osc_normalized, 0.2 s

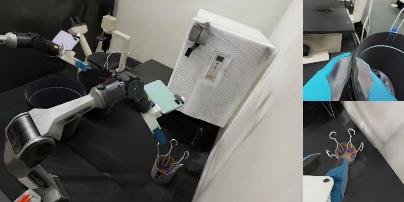R 315 -463 256, 49 -44 -75, -60 -80 8, 41. L 572 74 207, 80 -34 -49, -28 -94 20, 1. Camera -262 -538 775, 81 21 -55, 42 -86 28

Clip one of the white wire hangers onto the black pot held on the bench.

[0.000, 0.000, 0.000, 0.000, 0.000, 0.000, 0.34, -0.005, -0.002, -0.047, 0.000, 0.000, 0.000, 1.00]
